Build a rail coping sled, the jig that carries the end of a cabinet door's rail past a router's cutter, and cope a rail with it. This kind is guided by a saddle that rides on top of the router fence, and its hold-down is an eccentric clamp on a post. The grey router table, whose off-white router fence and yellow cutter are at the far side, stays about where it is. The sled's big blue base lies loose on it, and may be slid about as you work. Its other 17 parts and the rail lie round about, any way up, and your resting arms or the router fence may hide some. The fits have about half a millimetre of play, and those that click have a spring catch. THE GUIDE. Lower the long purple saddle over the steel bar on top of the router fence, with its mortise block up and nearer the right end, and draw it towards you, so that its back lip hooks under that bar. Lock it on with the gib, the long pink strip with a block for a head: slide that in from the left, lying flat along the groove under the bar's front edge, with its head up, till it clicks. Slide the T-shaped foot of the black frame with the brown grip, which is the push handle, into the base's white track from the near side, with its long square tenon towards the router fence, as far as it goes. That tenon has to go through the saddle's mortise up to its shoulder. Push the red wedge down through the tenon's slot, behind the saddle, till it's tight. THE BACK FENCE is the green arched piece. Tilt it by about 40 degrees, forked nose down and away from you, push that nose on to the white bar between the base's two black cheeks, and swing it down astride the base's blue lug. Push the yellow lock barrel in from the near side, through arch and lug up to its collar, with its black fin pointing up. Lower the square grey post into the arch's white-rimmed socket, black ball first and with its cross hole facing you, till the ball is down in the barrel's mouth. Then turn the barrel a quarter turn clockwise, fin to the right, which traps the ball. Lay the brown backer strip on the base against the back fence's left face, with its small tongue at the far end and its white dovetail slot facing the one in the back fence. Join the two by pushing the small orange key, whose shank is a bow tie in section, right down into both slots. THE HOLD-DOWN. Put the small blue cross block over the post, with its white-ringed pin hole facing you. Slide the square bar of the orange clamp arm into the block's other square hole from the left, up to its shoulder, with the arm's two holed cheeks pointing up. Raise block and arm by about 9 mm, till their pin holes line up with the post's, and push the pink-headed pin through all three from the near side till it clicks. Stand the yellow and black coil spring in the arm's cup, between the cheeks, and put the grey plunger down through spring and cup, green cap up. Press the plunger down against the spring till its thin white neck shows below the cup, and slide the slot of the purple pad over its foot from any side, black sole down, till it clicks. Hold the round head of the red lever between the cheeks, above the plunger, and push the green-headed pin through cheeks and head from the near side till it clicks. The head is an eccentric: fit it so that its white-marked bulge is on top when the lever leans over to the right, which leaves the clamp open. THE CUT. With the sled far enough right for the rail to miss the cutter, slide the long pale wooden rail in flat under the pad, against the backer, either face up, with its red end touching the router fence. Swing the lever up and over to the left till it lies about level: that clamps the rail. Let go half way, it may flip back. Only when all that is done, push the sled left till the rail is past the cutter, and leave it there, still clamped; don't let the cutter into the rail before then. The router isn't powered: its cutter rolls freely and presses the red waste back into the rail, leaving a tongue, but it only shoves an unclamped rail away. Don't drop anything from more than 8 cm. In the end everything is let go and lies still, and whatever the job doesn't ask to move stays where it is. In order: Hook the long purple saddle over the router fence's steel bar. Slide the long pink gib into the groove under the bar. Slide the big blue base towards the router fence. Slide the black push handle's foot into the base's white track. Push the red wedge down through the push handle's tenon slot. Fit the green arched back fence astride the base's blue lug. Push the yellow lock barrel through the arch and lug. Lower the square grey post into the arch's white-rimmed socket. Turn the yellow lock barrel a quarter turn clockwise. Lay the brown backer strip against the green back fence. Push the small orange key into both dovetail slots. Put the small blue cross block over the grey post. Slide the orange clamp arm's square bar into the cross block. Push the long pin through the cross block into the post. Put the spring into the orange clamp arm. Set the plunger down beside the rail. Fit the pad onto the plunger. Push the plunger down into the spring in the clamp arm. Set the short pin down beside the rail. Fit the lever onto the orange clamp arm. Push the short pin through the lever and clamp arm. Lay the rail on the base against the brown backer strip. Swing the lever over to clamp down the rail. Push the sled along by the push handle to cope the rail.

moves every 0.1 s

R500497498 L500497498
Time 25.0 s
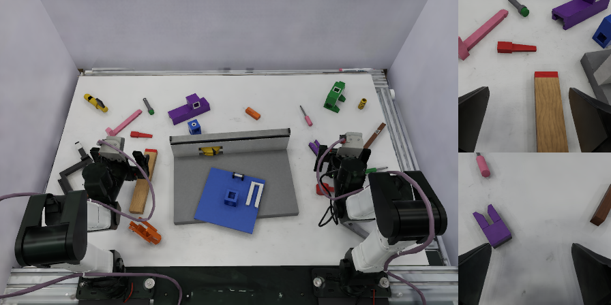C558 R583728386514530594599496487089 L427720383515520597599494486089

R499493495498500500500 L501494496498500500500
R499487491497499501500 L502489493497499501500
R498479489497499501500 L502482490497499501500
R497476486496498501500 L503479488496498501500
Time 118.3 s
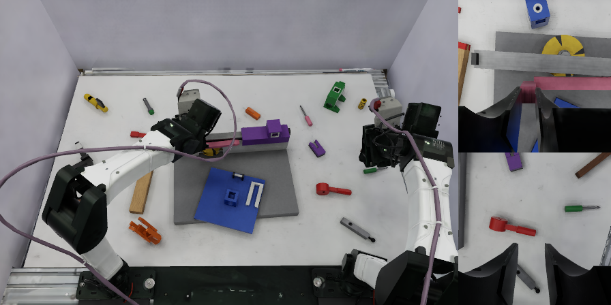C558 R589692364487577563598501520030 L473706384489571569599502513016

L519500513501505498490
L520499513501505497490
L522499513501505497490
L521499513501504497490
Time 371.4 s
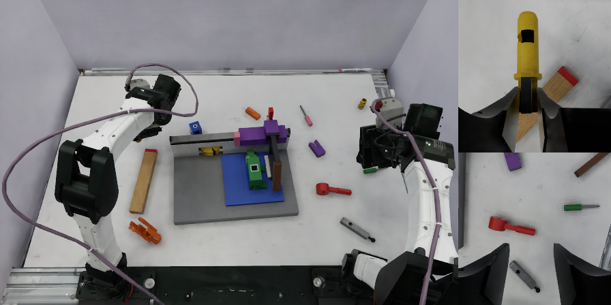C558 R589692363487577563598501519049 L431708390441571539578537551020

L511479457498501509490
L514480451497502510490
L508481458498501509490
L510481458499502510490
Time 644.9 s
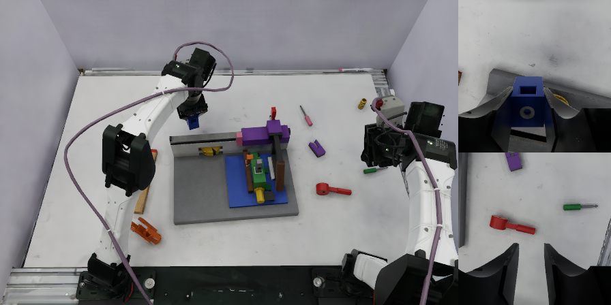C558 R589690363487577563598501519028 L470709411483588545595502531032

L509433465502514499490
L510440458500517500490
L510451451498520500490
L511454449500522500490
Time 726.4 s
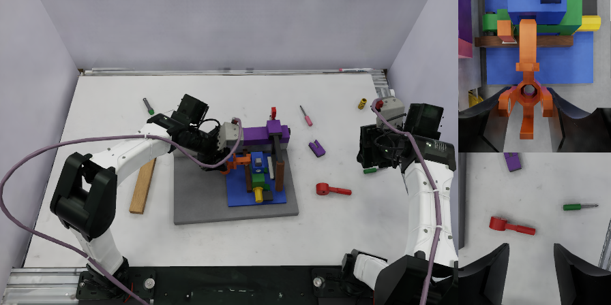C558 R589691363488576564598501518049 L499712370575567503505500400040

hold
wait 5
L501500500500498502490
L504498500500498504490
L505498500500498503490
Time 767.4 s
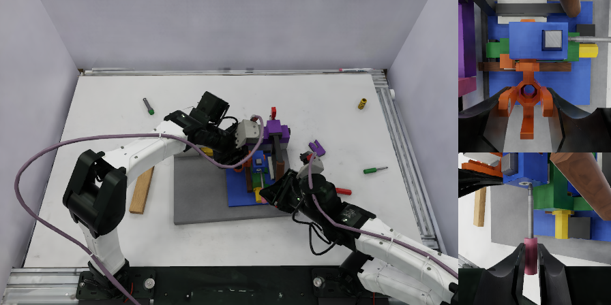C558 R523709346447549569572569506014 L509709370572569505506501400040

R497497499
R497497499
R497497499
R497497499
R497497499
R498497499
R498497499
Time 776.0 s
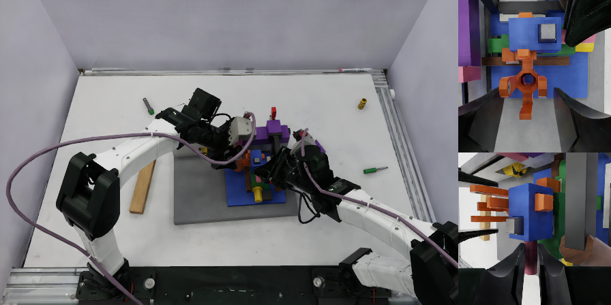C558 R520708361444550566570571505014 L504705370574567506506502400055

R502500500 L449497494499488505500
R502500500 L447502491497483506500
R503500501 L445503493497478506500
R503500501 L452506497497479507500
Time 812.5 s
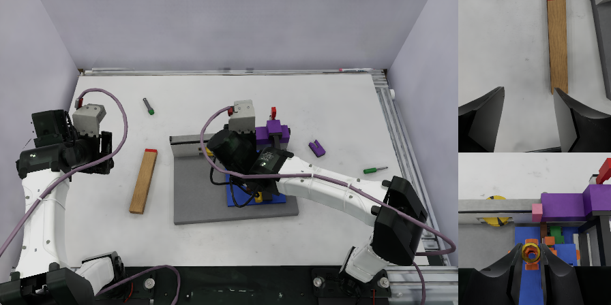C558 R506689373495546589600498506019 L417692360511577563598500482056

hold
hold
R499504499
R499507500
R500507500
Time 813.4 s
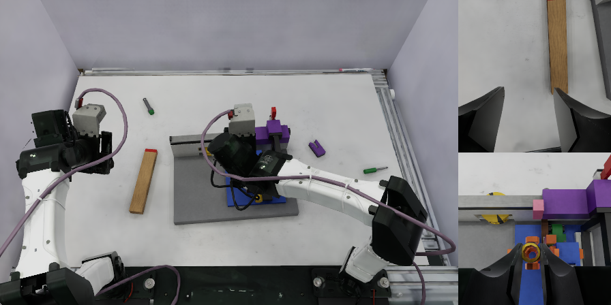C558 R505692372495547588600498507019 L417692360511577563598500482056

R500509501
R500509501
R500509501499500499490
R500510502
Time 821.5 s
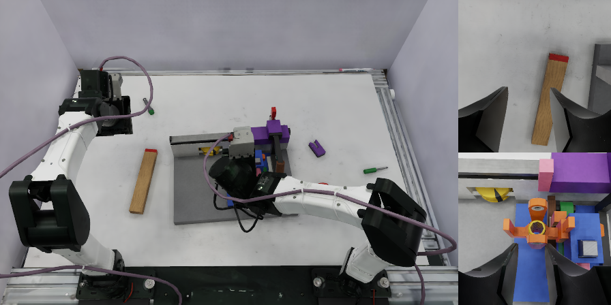C558 R505705365492548588599499510030 L423702392496583556600500508048

R508486487498504502500 L505505540504488502500
R508486492494504503500 L504504540505487502500
R507483494492504504500 L504504548506486502500
R506473494488503507500 L506509551506486502500
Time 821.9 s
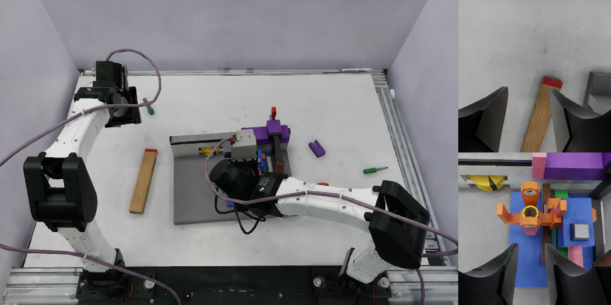C558 R507705362494553585600498508030 L425706403490583556599501517048

R507467494486503510500 L506512551505486502500
R510469494485504509500 L505510545505486502500
R516470490482503509500 L505509545506486502500
R521472487479503509500 L505510544507486503500
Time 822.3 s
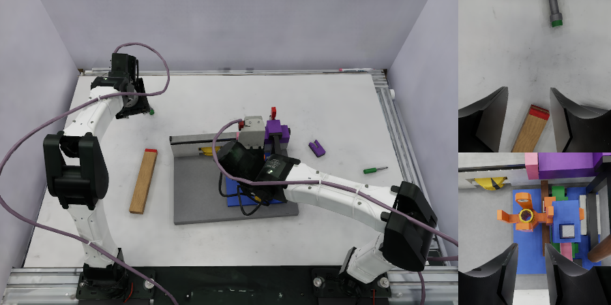C558 R510698362492563577600507504030 L427712416483582555596501527048

R520476487481502508500 L504506537506488502500
R526473485481502509500 L504508535506489503500
R529471482480501510500 L503508533506489502500
R527473483482501510500 L502505529506490503500
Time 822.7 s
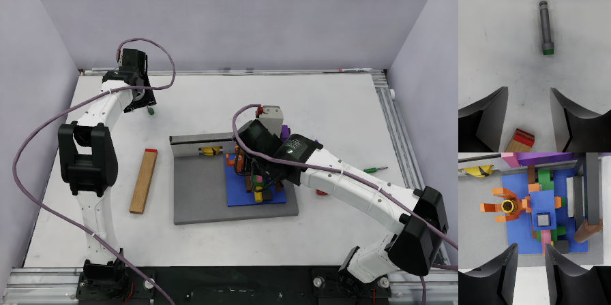C558 R518692361491575565599514499030 L428717425478580556593501536048

R532472485485500510500 L503506526505491502500
R534475484487498509500 L503506522504492503500
R539476484488497509500 L503504523505492502500
R528478487491496507500 L502502517504494503500
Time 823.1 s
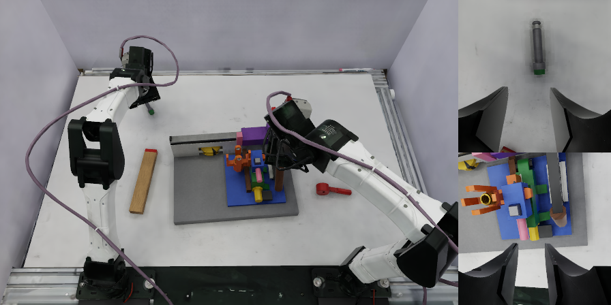C558 R530687359487582556597521492030 L429720432474578557591500541048

R527480488495494506500 L502504514503494502500
R529483490497492505500 L502504513503495503500
R538484493498492504500 L502505515503494503500
R532487493499493503500 L502504511502495503500
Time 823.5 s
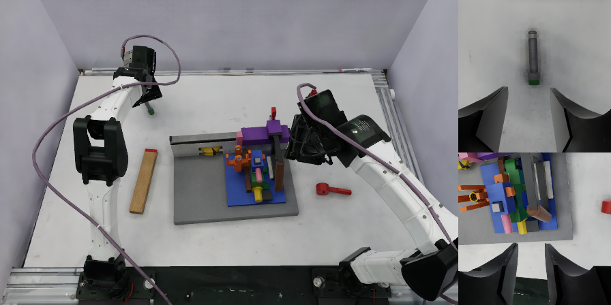C558 R541683359482582554596526492030 L430721436472577557590500544048

R530495491500491500500 L501505509501496502500
R530502492500489498500 L499506505501497502500
R537505494500490498500 L498506505501497502500
R543503498503490497500 L498507504501498502500
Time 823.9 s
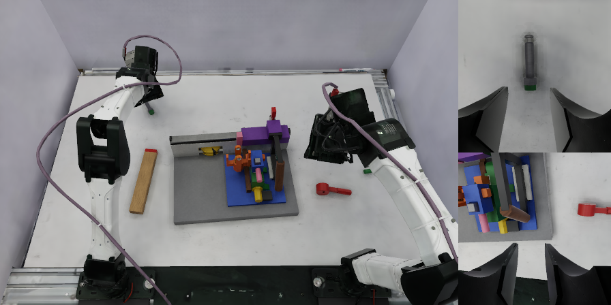C558 R553683359482582554597525495030 L430723437472577557590500544048

R541502497505488496500 L499508505501498502500
R531502497505488496500 L499507505501498502500
R530502500506487495500 L500505505501498502500
R531503504507487494500 L500502505502498502500
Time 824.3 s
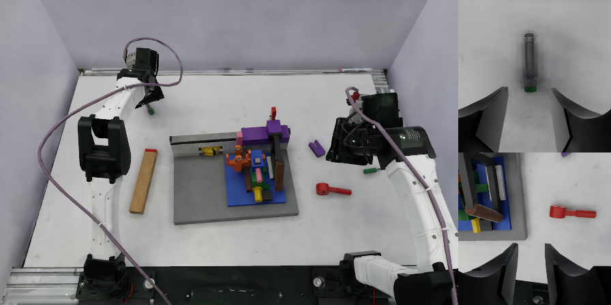C558 R567685359483582555598520500030 L430725437472578556590500544048

R523502504507489496500 L501500505502498502500
R523502505507489495500 L501498505503498502500
R522501506508488494500 L501497505503498502500
R526502507509489493500 L500498505503498502500
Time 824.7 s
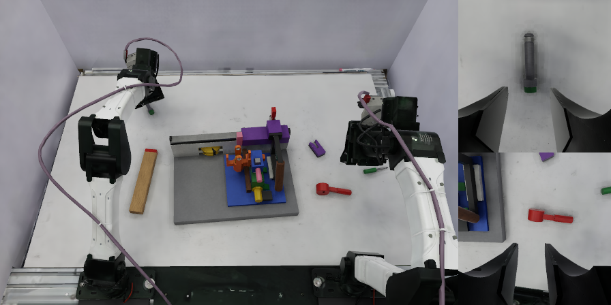C558 R576688360485581557599514506030 L430726437472578556590500544048

R527503507509490493500 L500498505503498502500
R516500506508491495500 L500498505502498502500
R512498507507491495500 L500498504502498502500
R509497507507492496500 L500498504502498502500
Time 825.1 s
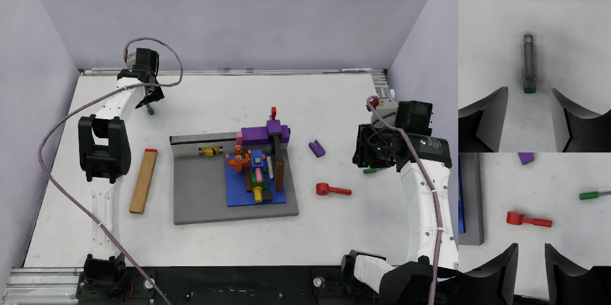C558 R584690360488579560599507511030 L430726437472577557590500544048

R509498506506493497500 L500498504502498502500
R506498505505494498500 L500498504502498502500
R503497505505494498500 L500498504502498502500
R502498506504495499500 L500498504502498502500
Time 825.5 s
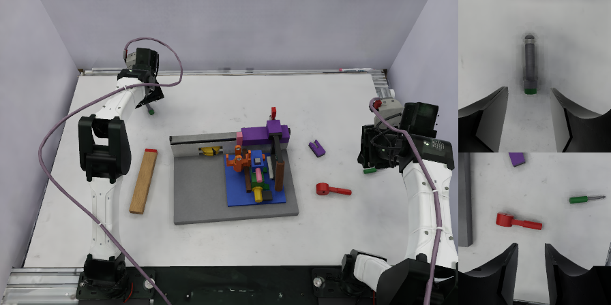C558 R587690361489578561599503514030 L430725438471577557589501545048

R503499505504495499500 L499499503
R504499505504496499500 L499499502
R505500505504496499500 L500499502
R503499505503496499500
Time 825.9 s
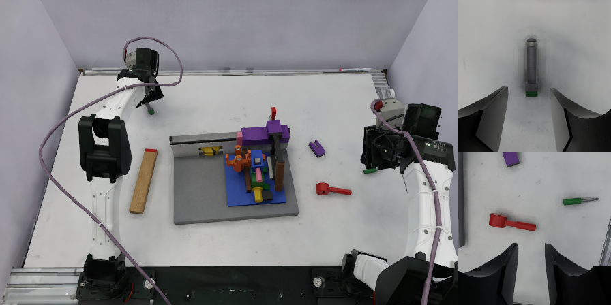C558 R590691362490578562599500515030 L429725438469576557589501546048

R500498505503496500500
R497497504503496501500
R497497504503497501500
R496498504502497502500
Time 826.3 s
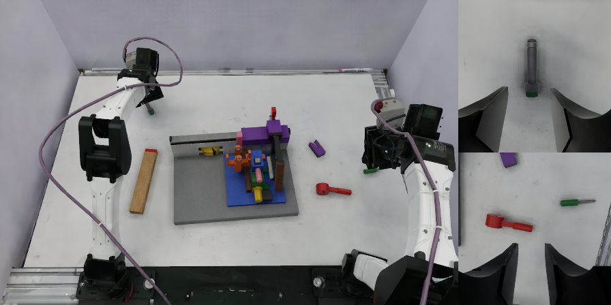C558 R590691362491578562599499516030 L429725438469576557588501547048

R496498503502498502500
R496497503502498502500
R496498503502498502500
R496498503502498502500
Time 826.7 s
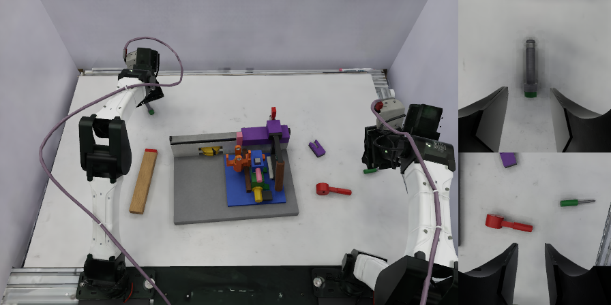C558 R590691362491577563599499516030 L429725438469576557589501547048

R496498503502498502500
R496497503502498502500
R496497503502498502500
R497497503502498502500
R497498502502498502500
R497498502
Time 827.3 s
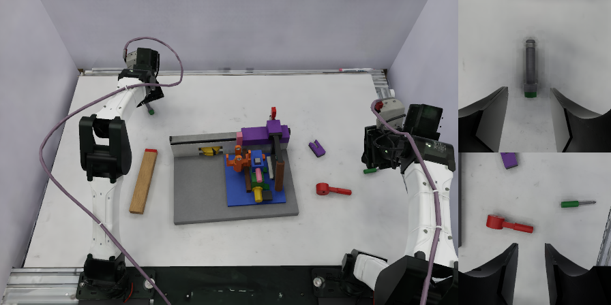C558 R590691362490577563599499517030 L429725438469576557589501547048

R497498502
R497498502
R498498502
R498498502
R497498502
R497498502
R497498502
R497498501
R497498501
R498498501
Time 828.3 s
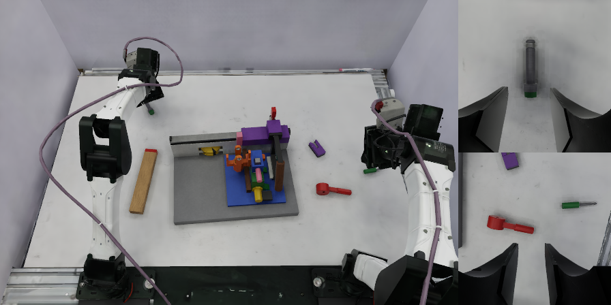C558 R590691362489577563599500517030 L429725438469576557589501547048

R498498501
R498498501
R498498501 L499506502500500500488
R499498501 L499513505501500501488
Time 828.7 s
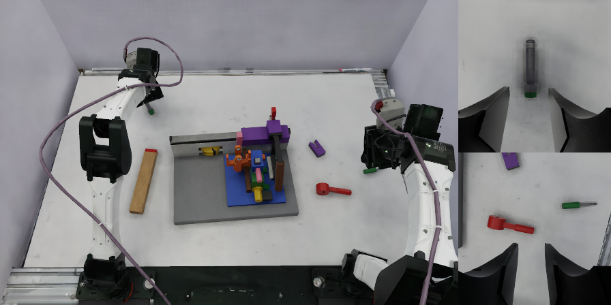C558 R590691362489577563598500517030 L429726439469576557588501547040

R499498501 L498519507501500501491
R499498501 L498522508
R499498501 L498519505
R499498501 L498516504
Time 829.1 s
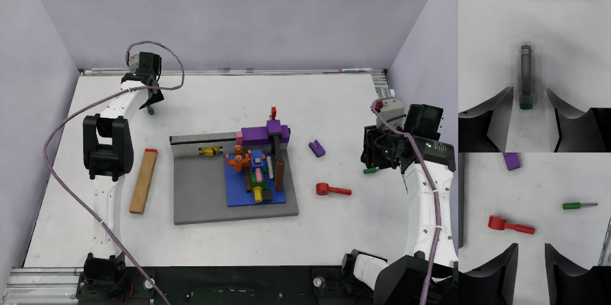C558 R589691362488577563598500518030 L429730441469575558588501547036

L498512503
L498510504
L498507503
L498508502
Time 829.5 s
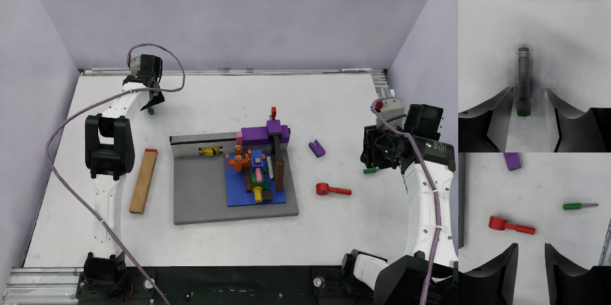C558 R589691362488576563598501518030 L429734442469575558588501547036

L498509502
L497507503
L497508502
L497507502
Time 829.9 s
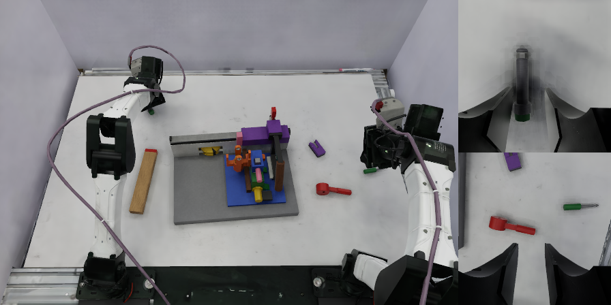C558 R589691363488576564598501518030 L430736442469575558588501547036

L497504502
L497502502
L497500502
L497500502
L496500501
L497500501
L497499501
L496499501
L497499501
L497499501
L496499501
L497499501
L497499501
L496499501
L497499501
L496499501
L497499501
L497499501
L497499501
L496499501
L497499501
L497499501
L497499501
L497499501
L497499501
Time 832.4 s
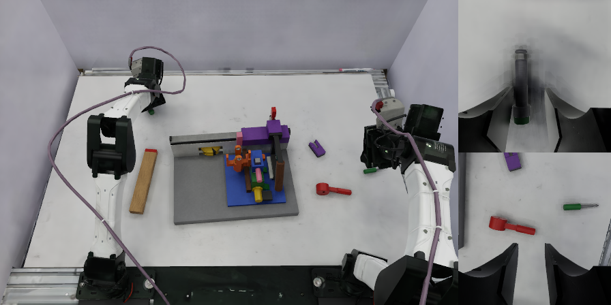C558 R589691363488576564598501518030 L430737442469575558589501546036

L497499501
L497499501
L497499501
L498499501
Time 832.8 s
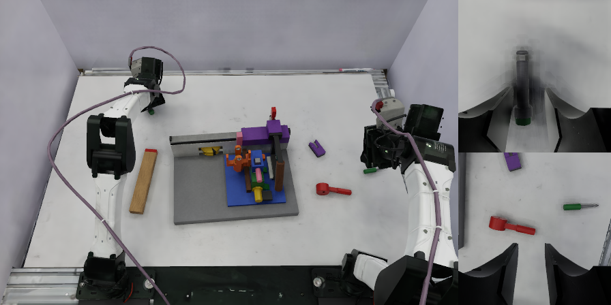C558 R589691363488576564598501518030 L429737443469575558589502546036

hold
hold
hold
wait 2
L501501500501500500464
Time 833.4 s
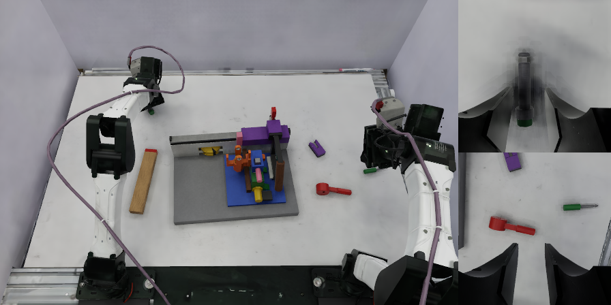C558 R589691363488576564598500518030 L428736443468575558589501546030

L501501500501500500464
L501501499500501500477
L501502498499501500489
L501502497499500500489
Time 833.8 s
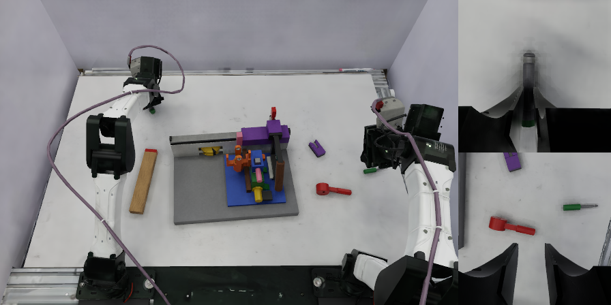C558 R589691363488576564598500518030 L429736443468574559589501546012

L501503497499500500489
L501503497
L501503497
L501503497
L501502497
L501503497
L501503497
L501503497
L501503497
L501503497
L501502497
L501502497
L501501498
L501501498
L501501498
L501501498
L501501498
L501501498
L501501498
L501501498
L501502498
L501501498
L501501498
L501501498
L501502498
L501501498
L500491498
L500481498
L502468495500501500490
L504454492500502500490
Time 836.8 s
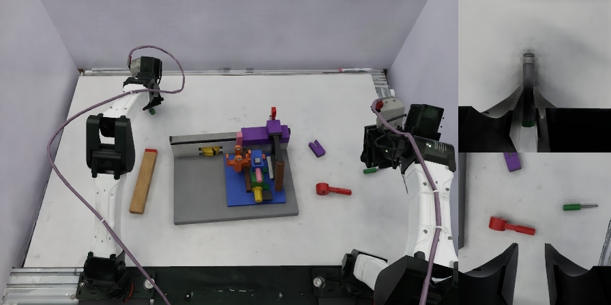C558 R589691363488576564598500518030 L428736442468575558589502546012

L510438484501505500490
L516422476502508499490
L514425482504508499490
L521423476505510499490
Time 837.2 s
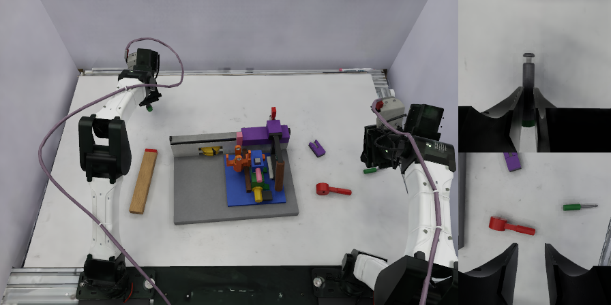C558 R589691363488576564598500518030 L430722438470575559590502543012

L526430469504513499490
L530439455500515500490
L533437450500517499490
L535434449502519499490
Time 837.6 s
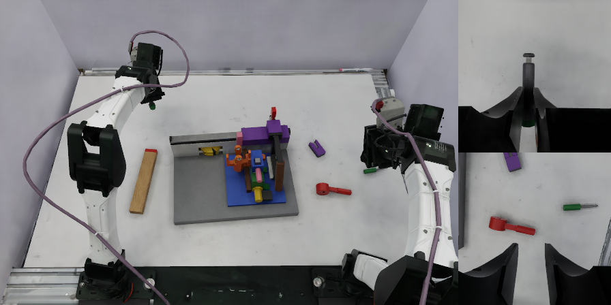C558 R589691363488576564598500518030 L438708426477575562595503531012

L535437447502520499490
L533450448501519499490
L531462452501517499490
L528473454500516499490
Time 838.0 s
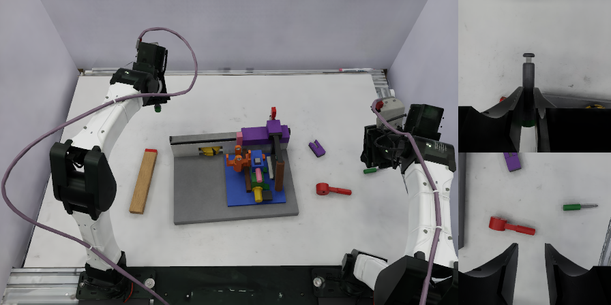C558 R589691363488576564598500518030 L447695412488574566599502515012

L519482467499512500490
L519485468500512499490
L521486466501513499490
L526489458501515499490
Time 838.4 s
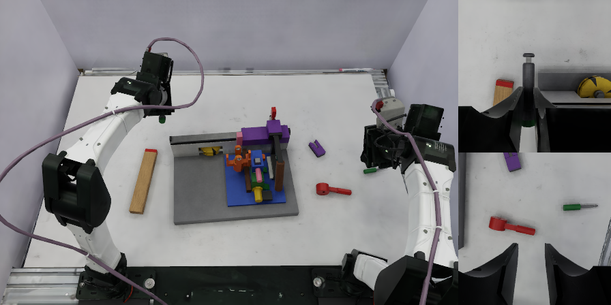C558 R589691363488576564598500518030 L452695402494577564600503505012

L522483470503512498490
L524484473505512497490
L523491473505512497490
L525501465504513498490
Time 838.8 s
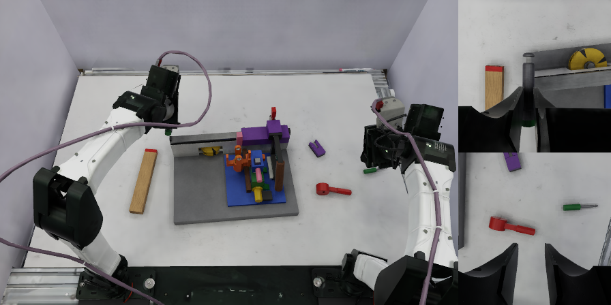C558 R589691363488576564598500518030 L458696392501577564600504494012

L520496475504511497490
L524495478506511496490
L523498480507511496490
L524506475506512496490
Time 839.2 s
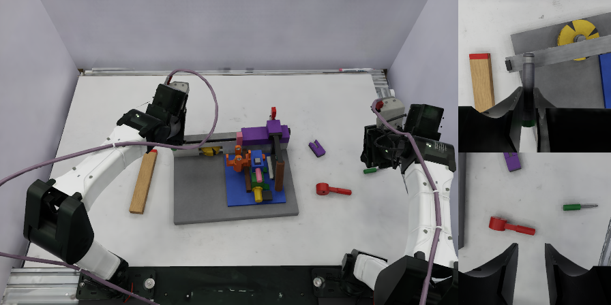C558 R589691363488576564598500518030 L464700382507577563599504484012

L527510472505513497490
L528510475506513496490
L524506482506510495490
L523509482506510495490
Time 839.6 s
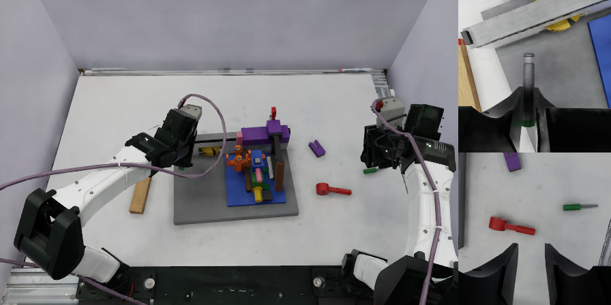C558 R589691363488576564598500518030 L469708373513578562596504474012

L524511483506510495490
L521506488506508495490
L521508488506508495490
L520507491506507494490
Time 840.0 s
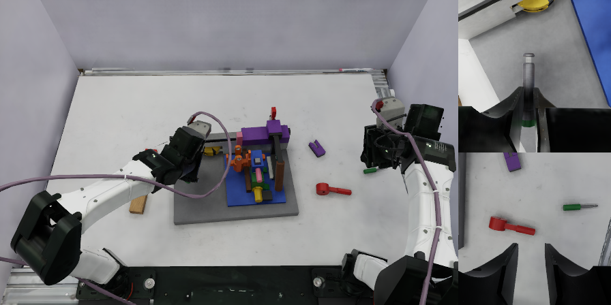C558 R589691363488576564598500518030 L474716366519577561594504465012

L516503494506505494490
L516505494505505495490
L517502497506505495490
L515501498505504495490
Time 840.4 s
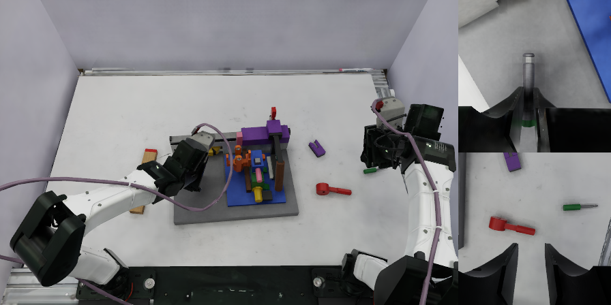C558 R589691363488576564598500518030 L477722362523576560592504461012

L512503499505503496490
L510503503504502496490
L509504503504501496490
L508502504503501497490
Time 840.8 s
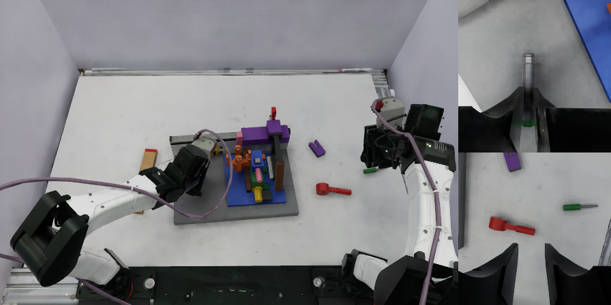C558 R589691363488576564598500518030 L478725361525575561591503460012

L508503504503501497490
L507504504502501497490
L506506503502501498490
L506504503
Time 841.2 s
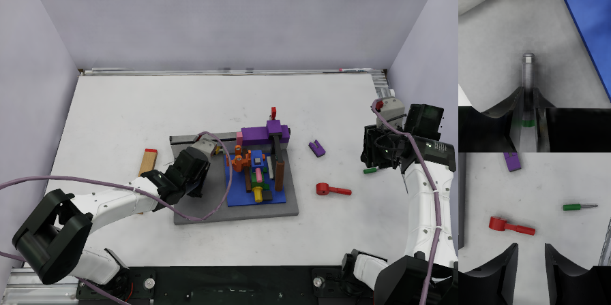C558 R589691363488576564598500518030 L478727361525575562591503460012

L506503503
L506503503
L506502503
L506500503
